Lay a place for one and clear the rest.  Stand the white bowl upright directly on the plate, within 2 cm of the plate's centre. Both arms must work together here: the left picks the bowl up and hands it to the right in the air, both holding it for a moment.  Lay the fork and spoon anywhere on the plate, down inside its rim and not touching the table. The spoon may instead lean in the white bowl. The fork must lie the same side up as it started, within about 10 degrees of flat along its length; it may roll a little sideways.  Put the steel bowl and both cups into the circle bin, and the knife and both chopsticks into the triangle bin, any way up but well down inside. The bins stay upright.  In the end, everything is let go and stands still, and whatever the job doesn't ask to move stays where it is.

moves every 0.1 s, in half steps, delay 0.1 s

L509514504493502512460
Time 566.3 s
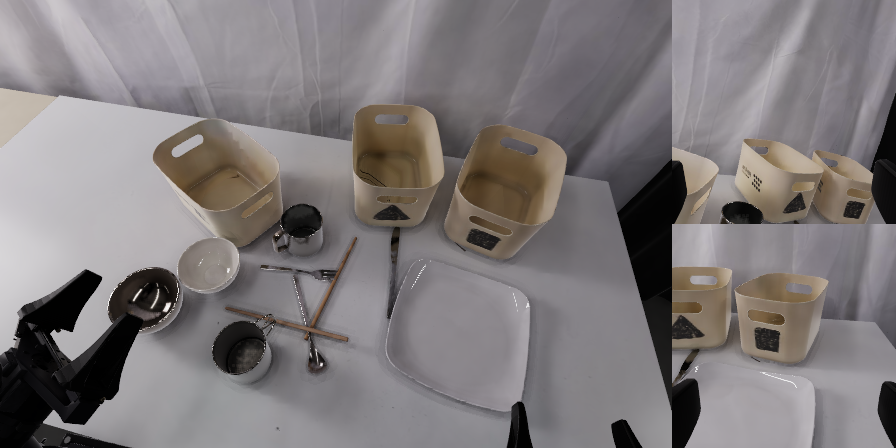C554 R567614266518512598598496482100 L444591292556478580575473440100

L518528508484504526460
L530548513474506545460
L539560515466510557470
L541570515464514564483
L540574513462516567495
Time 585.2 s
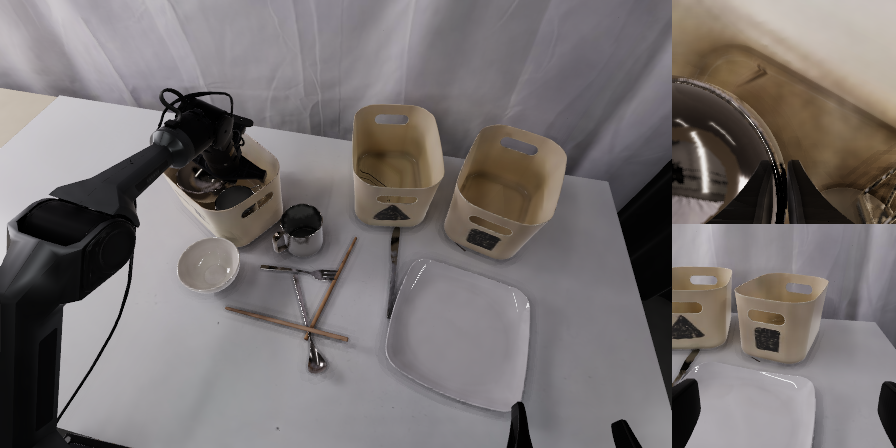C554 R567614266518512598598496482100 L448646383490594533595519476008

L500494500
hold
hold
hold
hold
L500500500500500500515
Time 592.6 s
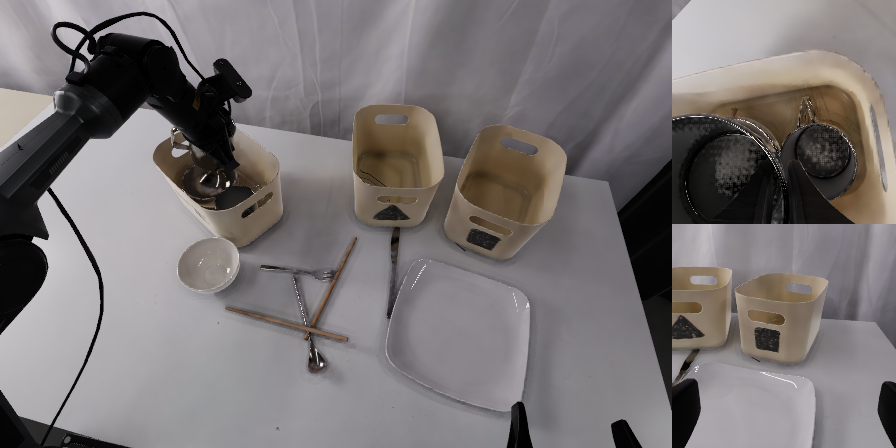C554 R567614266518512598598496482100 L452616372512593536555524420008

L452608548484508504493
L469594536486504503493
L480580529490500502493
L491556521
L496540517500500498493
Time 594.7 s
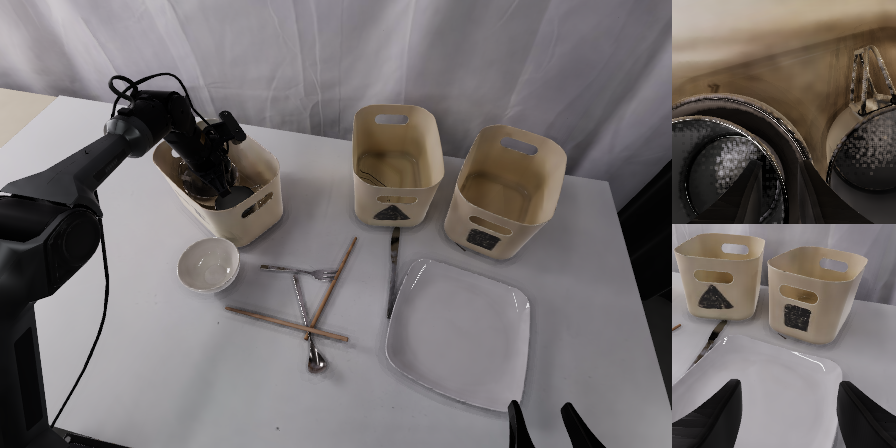C554 R558618270500530596599490503035 L444642379510597524553515416019

R383514561456442478489 L505422486504502499500
R374520565458442477500 L507404468506506499500
R368524568461444476500 L508392447507510496500
R366530567467448475500 L507390416507516496523
R364534567470452476500 L510396393507520496523
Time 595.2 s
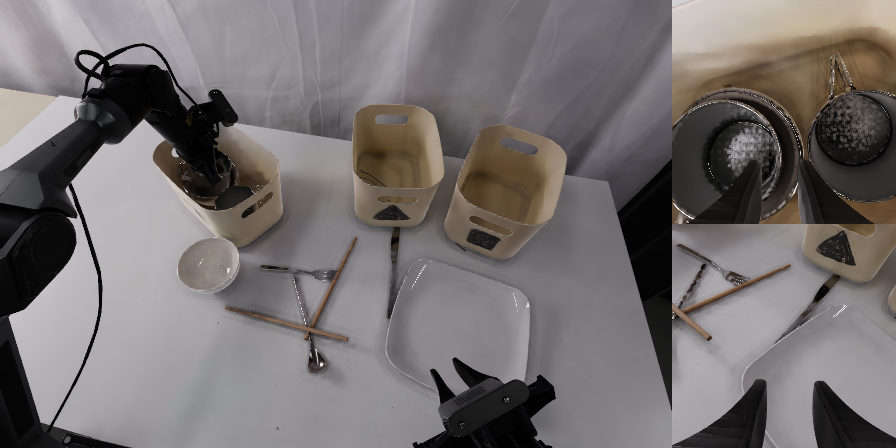C554 R532624283472561574587484547025 L445624372514595528550518415031

R363538565472456478500 L505416384505522497511
R365544563472458476500 L505434382505522497500
R366546559472460476500 L501464399506518499500
R367546554472460476500 L500484414506516499500
R369548554474460477500 L500494449504510499500
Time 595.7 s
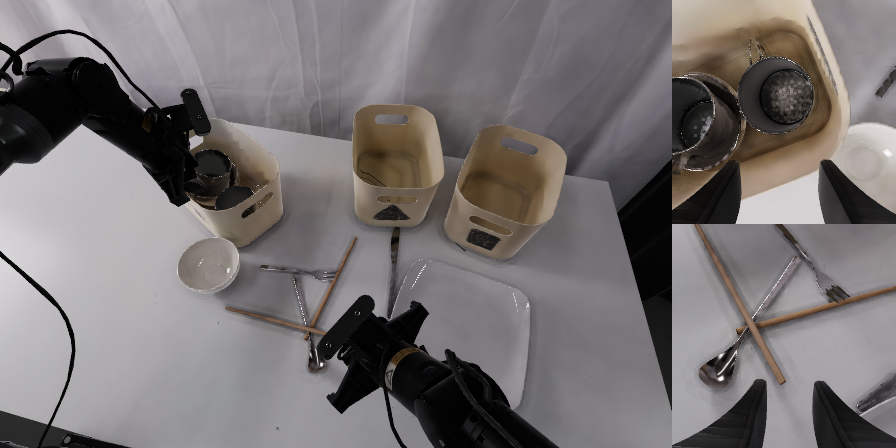C554 R503634297465580549566484573025 L445612350520594529538520410041

R368548552474460477500 L501496477504506499500
R370550549472460478500 L503494493
R372548549472458478500 L501494498
R388544541475462481500 L499494496
R405538531479466482500 L501494496
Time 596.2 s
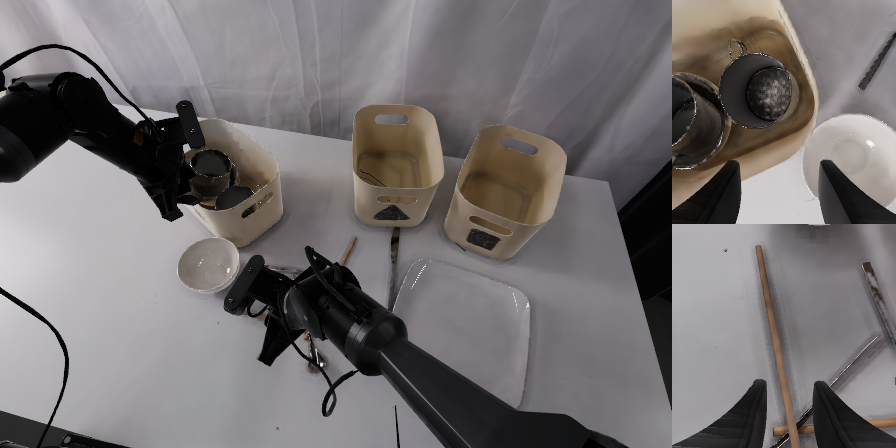C554 R475644309467591524541491591025 L446613347521593530536521409041

R428530519483474488500 L501494498
R447522512487480489500 L501498498
R472512505492488494500
R489504498495494495500
hold
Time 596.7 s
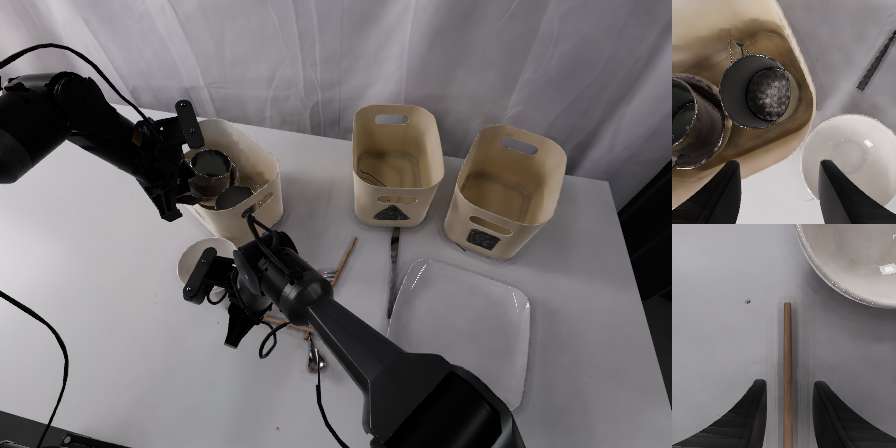C554 R464650312470595513529496596025 L446612347521593530536521409041

R501496498
R501496498
hold
hold
hold
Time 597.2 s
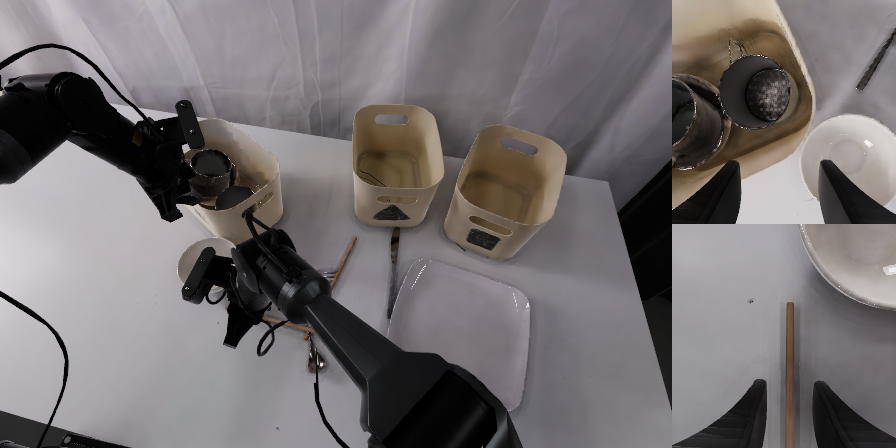C554 R464649312471595512529497596025 L446612347521593530536521409041

hold
hold
R502528501495500495500
R503554505489500490500
R501566504489502490500
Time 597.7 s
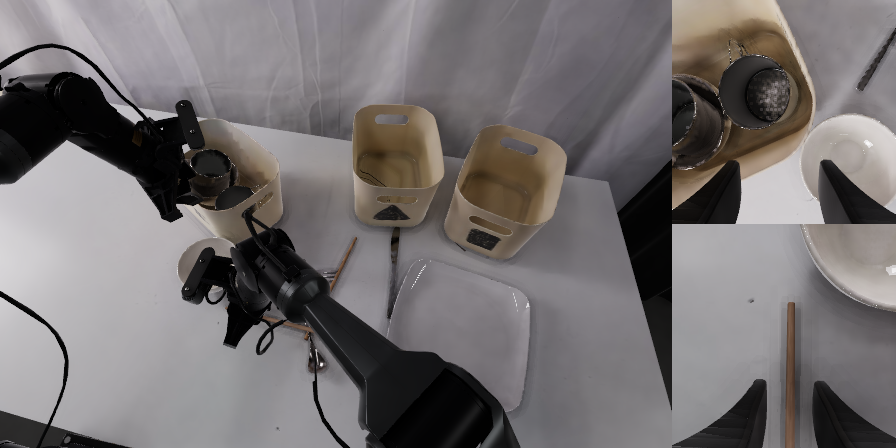C554 R464652312472596509528498596025 L446612347521593530536521409041

R500566502492502494500
R500550502
R495536505
R496520507
R497518503
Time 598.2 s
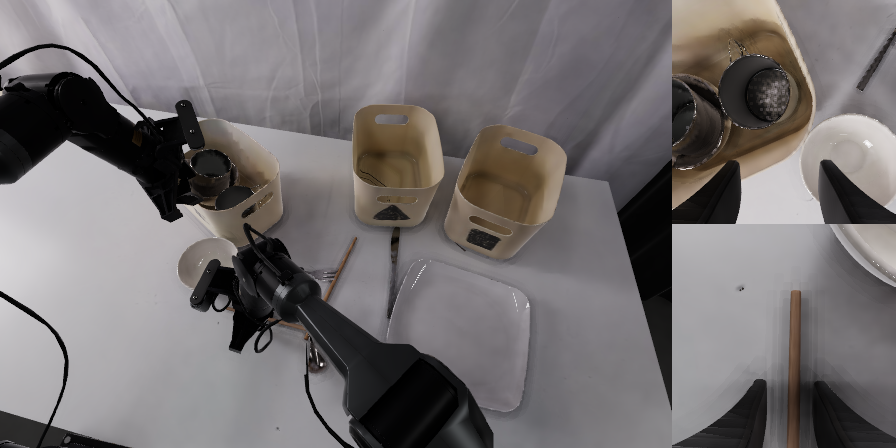C554 R464661313475597507528501596025 L446612347521593530536521409041

R500518500
R500518500
R502518500
R502518500
R501516498
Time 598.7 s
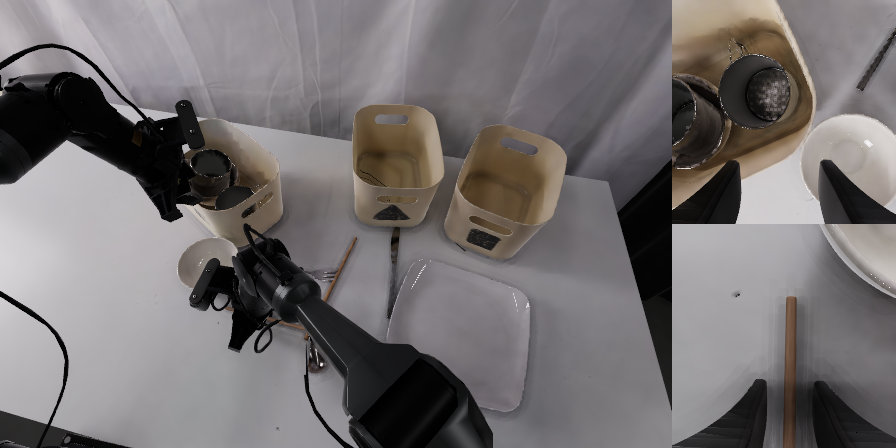C554 R464661313475596507528500596025 L446612347521593530536521409041

R503516497
R503518497500500498476
R503516497498500499476
R505518495498500499490
R507516496
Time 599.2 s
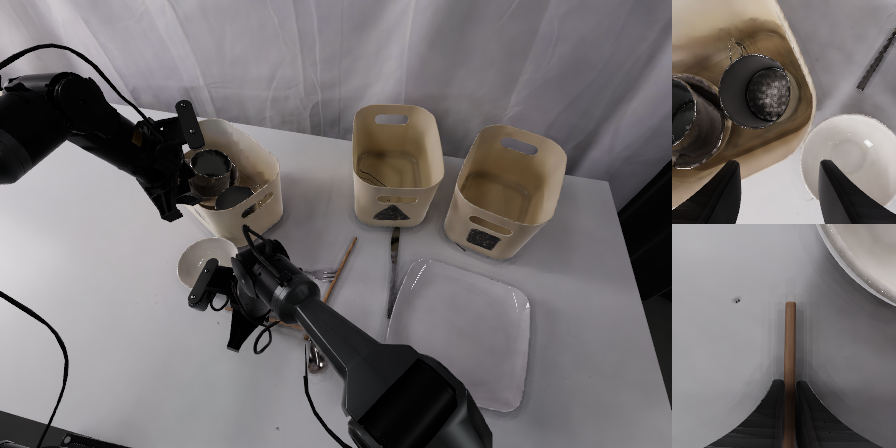C554 R463661313474596508528499596005 L446612347521593530536521409041

R507516496
R507516496
R507516496
R507516496
R507516496
R507516496
R505484497500500498496
R503450497500500500496
R521420495505500503496
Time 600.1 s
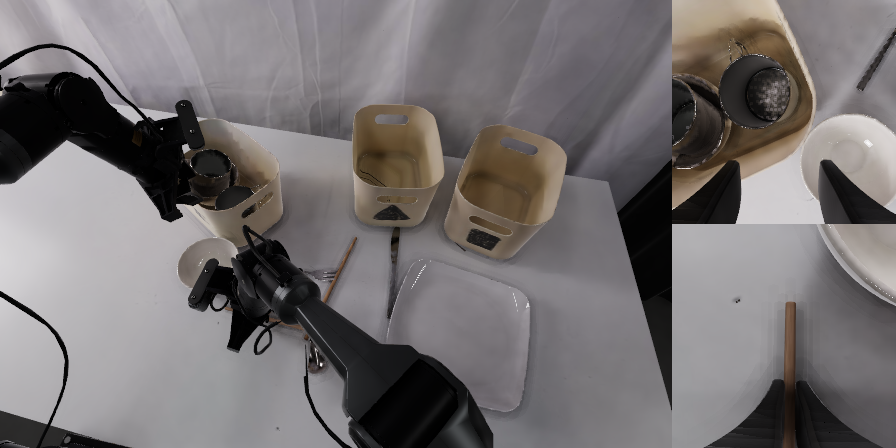C554 R463661313474596508528499596005 L446612347521593530536521409041

R534390494510502506496
R552362519519504512496
R565352542528506514496
R572354569535510516496
R572358586538512520496
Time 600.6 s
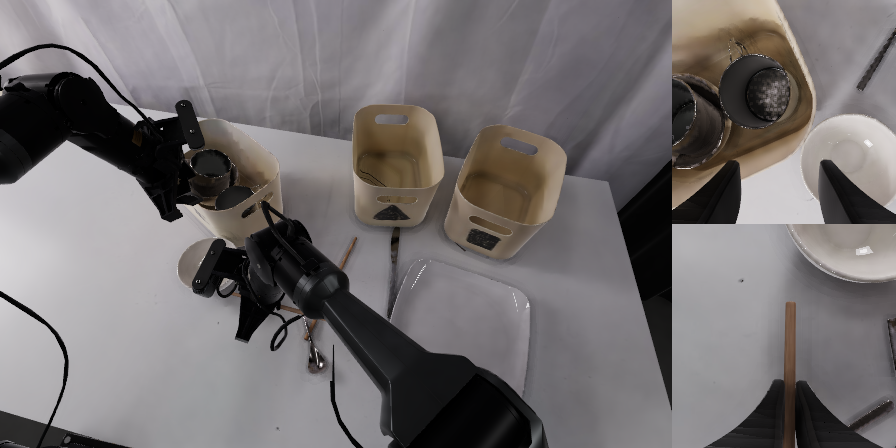C554 R473639316469594518530492595005 L446612347521593530536521409041

R570364596540514521496
R571368600542514521496
R568368603542514521496
R564364606544514522496
R563360608545516524496
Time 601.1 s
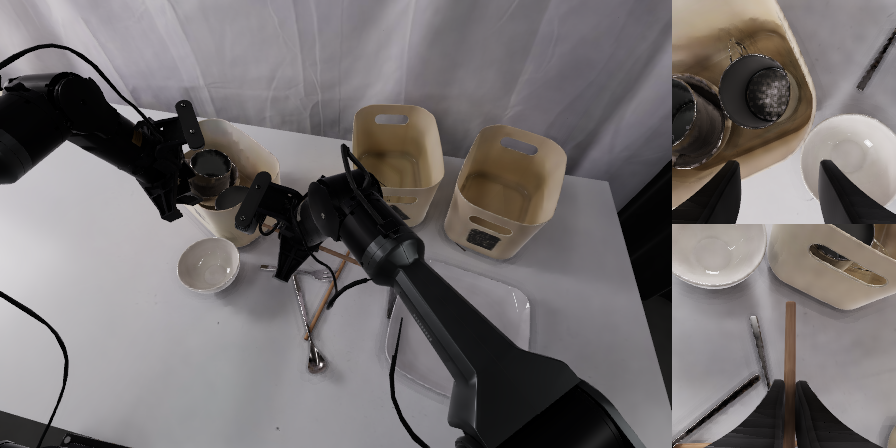C554 R487619336462582543540473587005 L446612347521593530536521409041

R563358610547516526496
R566360612547518526496
R568368613547518526496
R570380615545518526496
R574386614545520526496
